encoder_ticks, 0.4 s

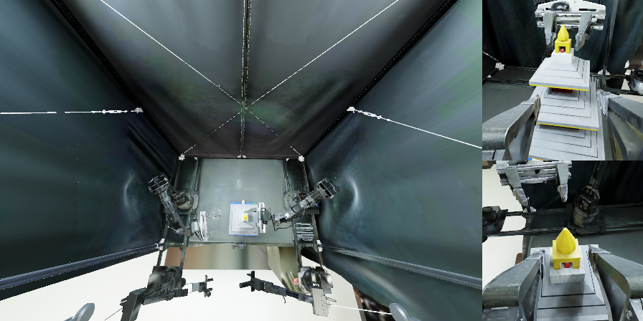R joints 31 -16 14 -62 36 66, -138 -22 398, 2 96 -26, 100 -2 -1, 42. L joints -57 -20 28 92 67 -102, -166 119 382, 18 -98 -4, -98 -18 4, 60. Camera -180 15 1234, 43 -1 -90, 1 -100 1
2396,1867,2210,1342,2453,2804,42,1402,1824,2372,3090,2811,889,60

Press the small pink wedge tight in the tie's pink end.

2433,1827,2232,1340,2499,2805,44,1402,1824,2372,3090,2811,889,60
